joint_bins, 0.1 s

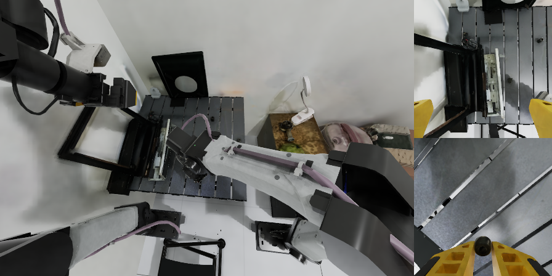R joints 58 102 67 -45 1 11, 183 72 61, 10 15 -98, 74 -67 -3, 15. L joints 13 78 99 -84 6 12, 276 282 318, 46 1 -89, 1 -100 -1, 94. Camera 43 -2 580, 46 10 -88, 10 -99 -7

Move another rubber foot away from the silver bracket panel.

127 128 126 129 129 131 19 128 128 128 128 128 128 255
